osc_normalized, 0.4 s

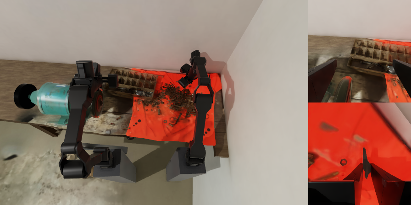R 514 -283 24, 19 -2 -98, 60 -79 13, 9. L 355 225 291, 78 -2 -62, -3 -100 -1, 86. Camera -135 -14 924, 48 -2 -88, -3 -100 1

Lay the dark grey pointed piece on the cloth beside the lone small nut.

[-0.002, -0.001, -0.046, 0.000, 0.000, 0.000, 1.00, 0.000, 0.000, 0.000, 0.000, 0.000, 0.000, -1.00]
